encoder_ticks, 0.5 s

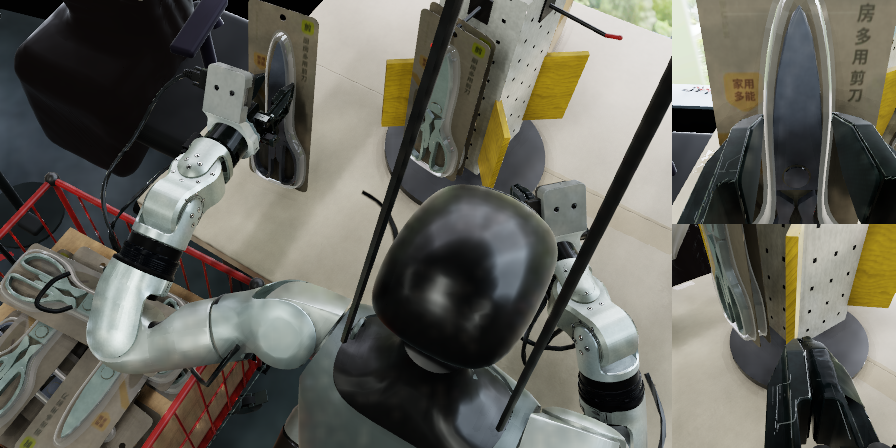R joints -36 -21 13 -42 49 63 -12, 306 17 165, 70 69 -18, 70 -71 -1, 0. L joints 37 57 66 -32 -86 30 3, 252 335 231, 99 7 -9, 7 -100 6, 37. Camera -213 -34 870, 44 27 -86, 52 -86 0
1643,1812,2197,1573,2600,2764,1907,0,2472,2698,2800,1684,1073,2386,2078,37

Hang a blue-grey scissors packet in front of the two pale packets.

1643,1812,2197,1573,2600,2764,1907,0,2198,2651,2359,1449,1309,2212,2232,0
